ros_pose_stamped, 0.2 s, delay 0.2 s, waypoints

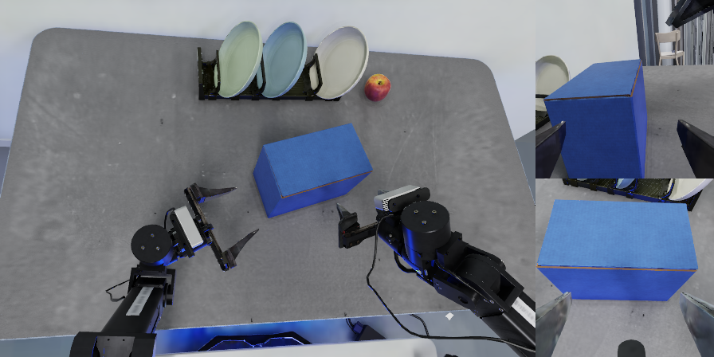R 338 -92 239, 71 22 -67, 31 -95 0, 89. L 340 126 166, 45 -89 0, -88 -45 -13, 89. Camera 145 206 860, 35 -18 -92, -5 -98 17
right_pose: {position: {x: 0.3384, y: -0.0919, z: 0.2395}, orientation: {x: -0.903, y: -0.143, z: -0.400, w: 0.061}}
right_gripper: {position: 0.0887}
left_pose: {position: {x: 0.3403, y: 0.1262, z: 0.1662}, orientation: {x: 0.578, y: -0.408, z: 0.625, w: 0.330}}
left_gripper: {position: 0.0892}

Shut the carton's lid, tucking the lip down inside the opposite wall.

right_pose: {position: {x: 0.3396, y: -0.0917, z: 0.2416}, orientation: {x: -0.902, y: -0.141, z: -0.403, w: 0.064}}
right_gripper: {position: 0.0900}
left_pose: {position: {x: 0.3402, y: 0.1259, z: 0.1658}, orientation: {x: 0.577, y: -0.410, z: 0.625, w: 0.330}}
left_gripper: {position: 0.0902}
